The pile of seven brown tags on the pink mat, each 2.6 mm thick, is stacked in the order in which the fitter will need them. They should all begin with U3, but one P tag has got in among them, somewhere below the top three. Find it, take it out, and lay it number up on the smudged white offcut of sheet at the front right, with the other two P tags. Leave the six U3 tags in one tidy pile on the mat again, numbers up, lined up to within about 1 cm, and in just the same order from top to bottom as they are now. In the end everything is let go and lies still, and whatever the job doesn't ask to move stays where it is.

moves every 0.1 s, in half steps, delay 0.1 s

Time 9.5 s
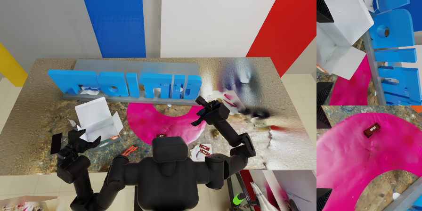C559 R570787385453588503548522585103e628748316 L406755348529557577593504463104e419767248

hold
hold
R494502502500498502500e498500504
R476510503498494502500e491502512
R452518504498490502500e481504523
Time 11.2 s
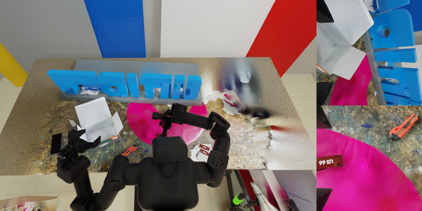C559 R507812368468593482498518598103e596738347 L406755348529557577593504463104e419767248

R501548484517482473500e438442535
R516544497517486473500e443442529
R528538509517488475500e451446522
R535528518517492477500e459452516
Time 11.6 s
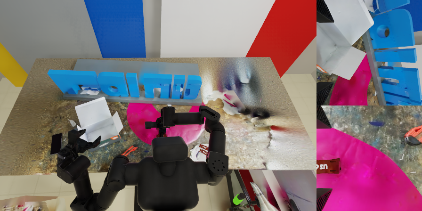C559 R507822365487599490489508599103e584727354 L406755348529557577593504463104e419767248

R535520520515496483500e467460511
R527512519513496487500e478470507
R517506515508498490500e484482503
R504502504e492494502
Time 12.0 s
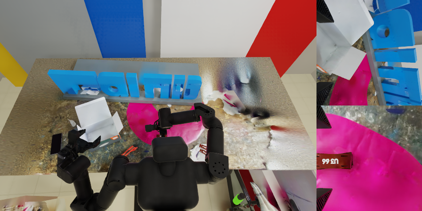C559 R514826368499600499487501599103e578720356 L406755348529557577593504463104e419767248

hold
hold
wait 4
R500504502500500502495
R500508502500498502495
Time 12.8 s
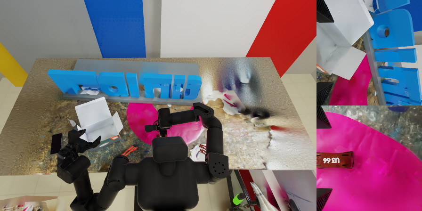C559 R514826368500600501487500599103e577720356 L406755348529557577593504463104e419767248

R500510498498500500495
R500510496498500500495
R500510498498500500495
R500512498498498500495
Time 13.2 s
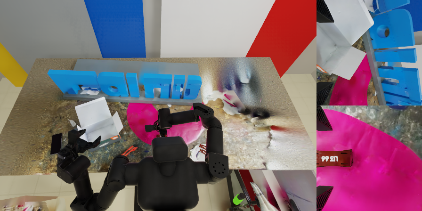C559 R514828369500600500486500599097e577720356 L406755348529557577593504463104e419767248

R498510498500498500495
R498510496500500500495
R500510498498500500495
R500510498498500500495
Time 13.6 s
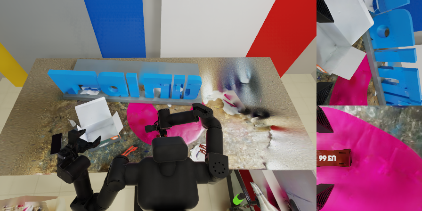C559 R514829369500600500486500599091e577721356 L406755348529557577593504463104e419767248

R498510500500500500495
R498510498500498500495
R498508498500498500495
R500504496498500500495
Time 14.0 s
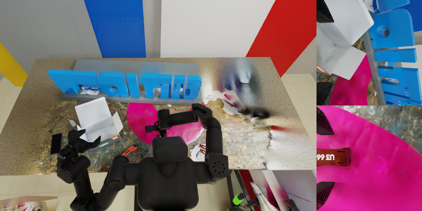C559 R514831370500600501485499599085e576722356 L406755348529557577593504463104e419767248

R498502496498500500495
R500502498500500500495
R500502498500500500495
R500502496498500500495
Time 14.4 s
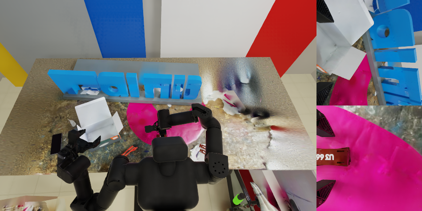C559 R513831370500600501485499599080e576722356 L406755348529557577593504463104e419767248

R500500496498500500495
R500500500500500500495
R500500500500500500495
R500500500500500500495
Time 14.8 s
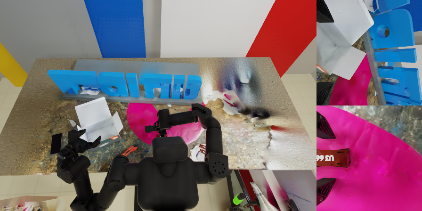C559 R514831369500600500485500599074e576722356 L406755348529557577593504463104e419767248

R500500500500500500495
R500500500500500500495
R500500500500500500495
R500500498500500500495
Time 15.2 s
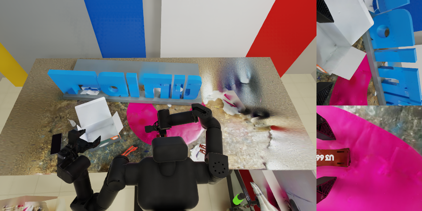C559 R514831369500600500485500599069e576722356 L406755348529557577593504463104e419767248

R500502498500500500495
R500502496500500500495
R500502496498500500495
R500502494498500500495
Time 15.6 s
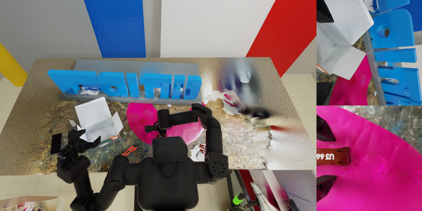C559 R513831370500600501485499599065e576722356 L406755348529557577593504463104e419767248

R500502494498500500495
R500504494498500500509
R500504494498500500495
R500504494498500500495
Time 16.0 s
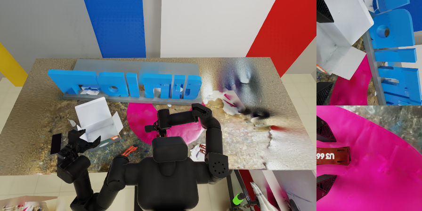C559 R513831370500600501486499599063e576722356 L406755348529557577593504463104e419767248

R500494492
R502484490498500500504
R502476494500500500478
R502470506502500500477
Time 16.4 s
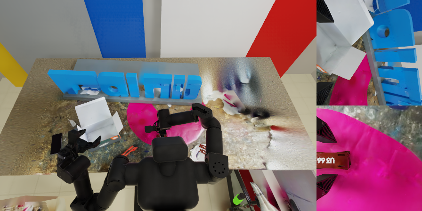C559 R513829368500600499485501599058e576721356 L406755348529557577593504463104e419767248

R500480506500500500482
R500492506500500500493
R502498504
hold
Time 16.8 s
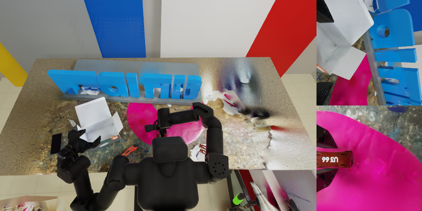C559 R513826369500600499485501599039e577719357 L406755348529557577593504463104e419767248

hold
hold
hold
R500500500500500500482
R500500500500500500482
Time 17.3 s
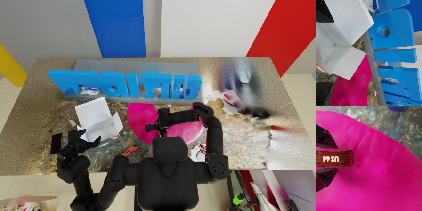C559 R514826369500600500485500599036e577719357 L406755348529557577593504463104e419767248

R500500500500500500487
R500500500500500500493
R500500500500500500493
R500500500500500500494
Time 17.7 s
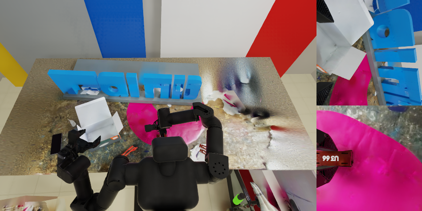C559 R514826369500600500485500599028e577719357 L406755348529557577593504463104e419767248

R500492500500500500504
R500484500500500500490
R500486500
R500494502500502500504
hold
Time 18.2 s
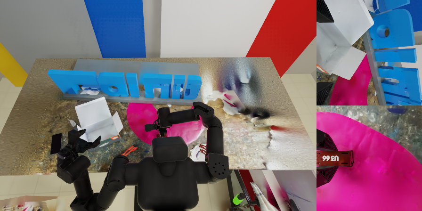C559 R513824369500600500485500599028e577718357 L406755348529557577593504463104e419767248

hold
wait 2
R515502519e514494499
R553504558502502502500e540476498
R590500588502502500500e560460495
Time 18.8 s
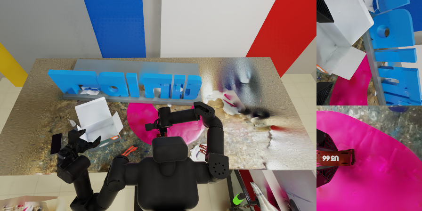C559 R515824371499600499485501599028e579717357 L406755348529557577593504463104e419767248

R589496578e550464494
R544496536e522482497
R512498509
hold
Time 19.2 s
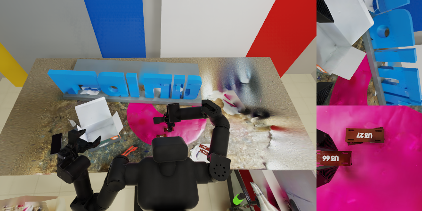C559 R528824383500600500487500599028e586712356 L406755348529557577593504463104e419767248

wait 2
R479500485e486506501
R436504447e460524506
R404506410e440542505
R418504414498494502500e450540504
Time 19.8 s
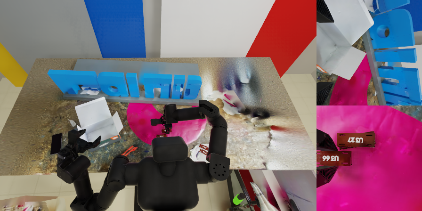C559 R521824377501600501488499599028e583714356 L406755348529557577593504463104e419767248

R460502456e476520501
R491502488
hold
hold
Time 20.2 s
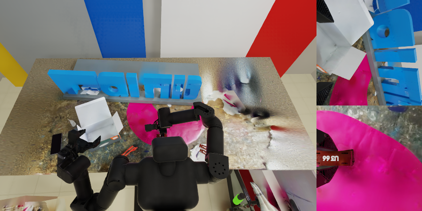C559 R514825369500600501485499599028e577718357 L406755348529557577593504463104e419767248

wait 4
R500504498
R500506498
R500508500
R500506502
R500502500500500500514
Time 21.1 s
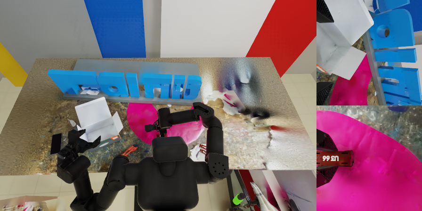C559 R514826369500600500485500599028e577719357 L406755348529557577593504463104e419767248

R498500500498500500512
R498502500498500500509
hold
hold
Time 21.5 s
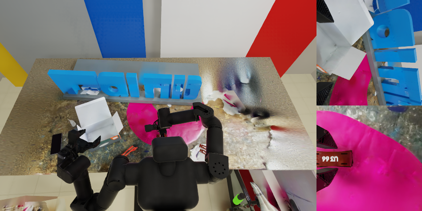C559 R514826369500600500485500599038e577719357 L406755348529557577593504463104e419767248

hold
hold
R500502500
R500504500
R500504500
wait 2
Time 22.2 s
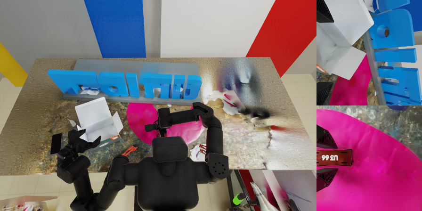C559 R514827369500600500485500599038e577719357 L406755348529557577593504463104e419767248

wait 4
R500500500500500500482
R500500500500500500482
R500500500500500500487
R500500500500500500493
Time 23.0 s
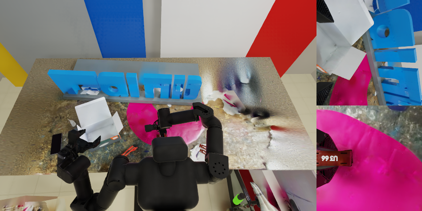C559 R514827369500600500485500599028e577719357 L406755348529557577593504463104e419767248

R500500500500500500493
R500500500500500500493
R500492500
R500484500
R500486500
R502492504
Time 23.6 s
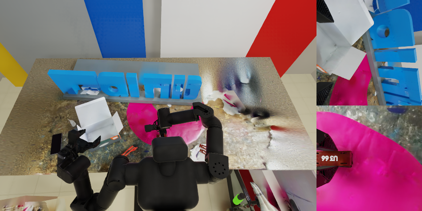C559 R513826368500600499485501599028e577719357 L406755348529557577593504463104e419767248

R504496504
R504496504
R502496504
R502496504
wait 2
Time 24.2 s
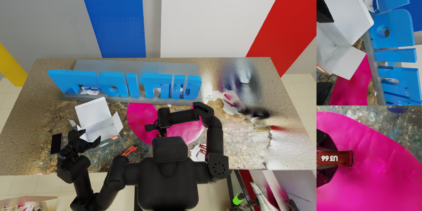C559 R513825369500600500485500599028e577718357 L406755348529557577593504463104e419767248

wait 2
R515502519e512494501
R553504558502502500490e538478498
R590502588e560464495
R587498576502502498504e552466494
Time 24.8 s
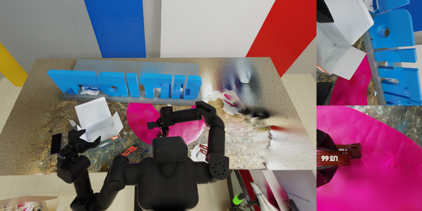C559 R520825376499600499485500599028e581716356 L406755348529557577593504463104e419767248

R546498536e524482497
R512500509
hold
hold
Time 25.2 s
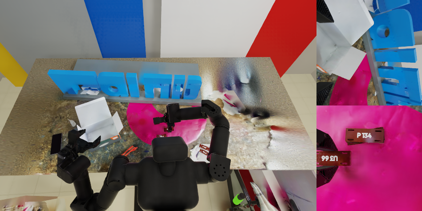C559 R528825383500600500486500599028e587712356 L406755348529557577593504463104e419767248

R498500500500498500490
R500508500
R500514502500500500504
R500518500
R498518498
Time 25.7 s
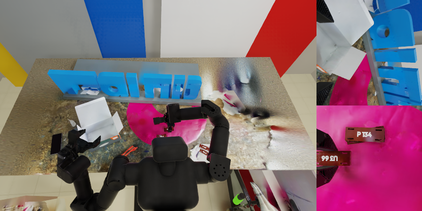C559 R528826383500600500486500599028e586713356 L406755348529557577593504463104e419767248

R498512496500500500490
R498510496
R498510498500500500504
R498508498498498500514
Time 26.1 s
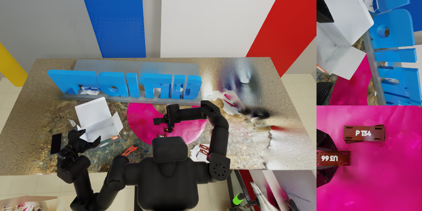C559 R528828383500600501486500599028e586714356 L406755348529557577593504463104e419767248

R500504498500498500510
R500502498500500500508e504510498
hold
R500504496
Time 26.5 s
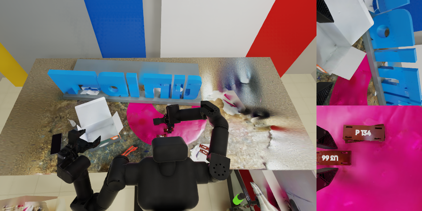C559 R528828383500600500485500599037e586715356 L406755348529557577593504463104e419767248

hold
hold
R500490500
R500476502
R498468502
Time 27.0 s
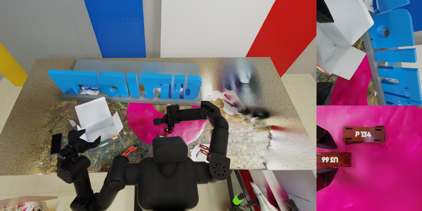C559 R528828382500600500486500599037e587715356 L406755348529557577593504463104e419767248

R500474504
R500488504
R500496502
hold
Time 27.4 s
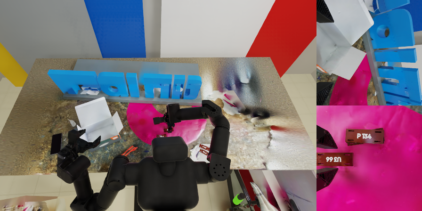C559 R528824383500600500486500599037e587713356 L406755348529557577593504463104e419767248

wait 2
R488498495e494504502
R465502476502506502500e480516503
R438506449502510502500e462530504
R429504431498508500500e452538504
R433500429e456536502
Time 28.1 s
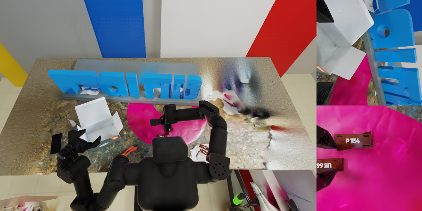C559 R521824377500600502492498600037e583716356 L406755348529557577593504463104e419767248

R456500450e472526501
R481500475e488512499
R494502492
R498502498
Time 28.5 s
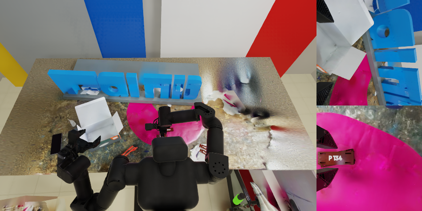C559 R514824369500600501492499600037e578720356 L406755348529557577593504463104e419767248

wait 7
R500504500
R500506500
R500508498
R500508500
R500510500
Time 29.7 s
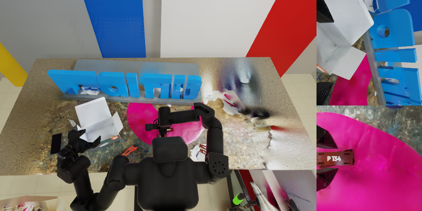C559 R514825369500600500492500600037e578721356 L406755348529557577593504463104e419767248

R500510500e492492502
R500508500e492492502
R502504506
R500502504
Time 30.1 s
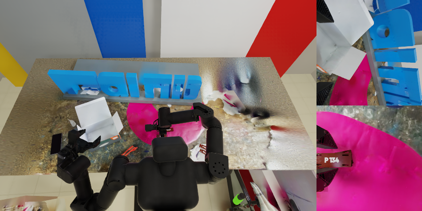C559 R514827368500600500492500600037e577720356 L406755348529557577593504463104e419767248

hold
hold
hold
R500500502500502500483
R500500502500502500483
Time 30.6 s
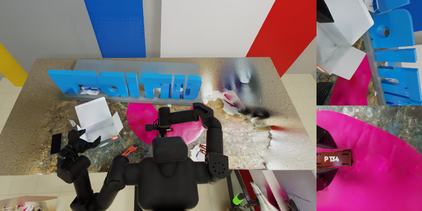C559 R514827369500600500492500600036e577720356 L406755348529557577593504463104e419767248

R500500500498500500487
R500500498500500500494
R500500500500500500494
R502500500500500500494
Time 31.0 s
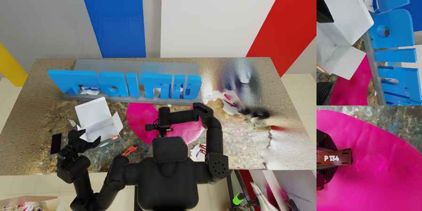C559 R514828369500600500492500600027e577720356 L406755348529557577593504463104e419767248

R502492500500500500504
R500484500
R500486504
R500492504
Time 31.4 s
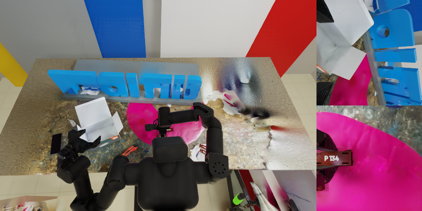C559 R514826368500600500492500600027e577720357 L406755348529557577593504463104e419767248

R502496502
R502498502
R502498502
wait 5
R526490507e520488499
R577468519e568462495
R615452523e603442485
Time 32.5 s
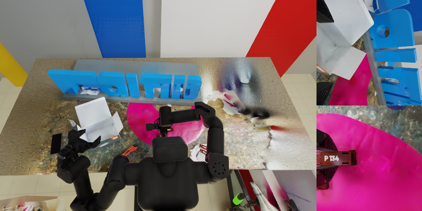C559 R518824369500600499492501600027e581717356 L406755348529557577593504463104e419767248

R595458514e587452482
R544480506e539478490
R508496500
hold
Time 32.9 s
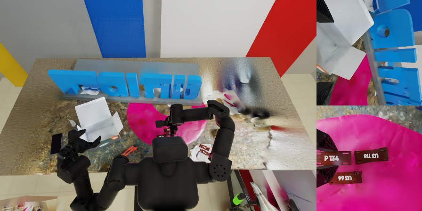C559 R532818372500600500493500600027e595710354 L406755348529557577593504463104e419767248

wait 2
R516502501500502498500e506496498
R558506501504506494500e531486489
R612510493506510490500e563474475
R655512475507516488500e590466458
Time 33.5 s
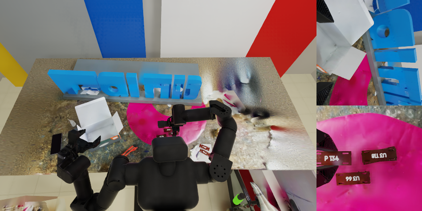C559 R540818371502600502495498600027e599708352 L406755348529557577593504463104e419767248

R672510450505522488500e607464439
R668508419502526492500e614468423
R641508392500530498500e612474407
R602506372498530506500e603486399
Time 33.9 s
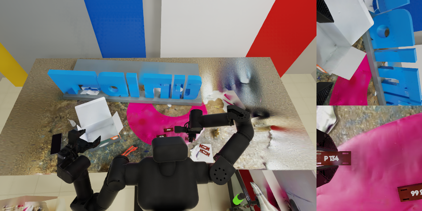C559 R570820362509599505508495599027e617702342 L406755348529557577593504463104e419767248

R556502368496528510500e587498398
R519500379495526512500e568510409
R496498408497520514500e547512428
R491498442498512510500e528508453
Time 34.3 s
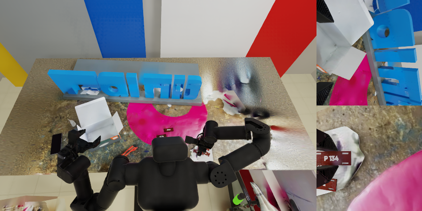C559 R583821334503600501530498595027e636702321 L406755348529557577593504463104e419767248

R495498478e511504482
hold
hold
hold
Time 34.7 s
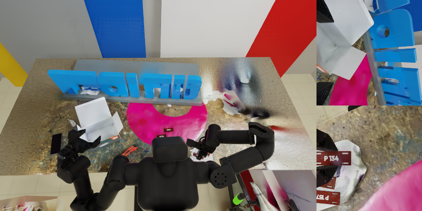C559 R582821329500600500534500594027e639703316 L406755348529557577593504463104e419767248

hold
R502510502
R504520504
R506524500
R504522498
R502518496
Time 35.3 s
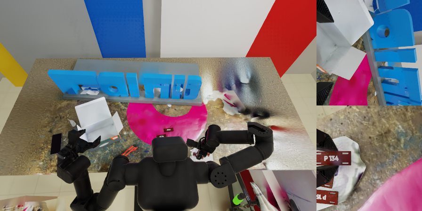C559 R583824331500600501534499594027e638704317 L406755348529557577593504463104e419767248

R502514496
R500508498498500500514
R500504498498500500511
R500502498500500500508
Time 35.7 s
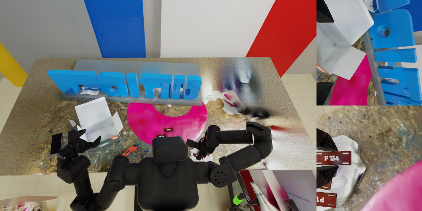C559 R583826330500600500534500594033e638704318 L406755348529557577593504463104e419767248

hold
hold
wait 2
R500490500
R500476500
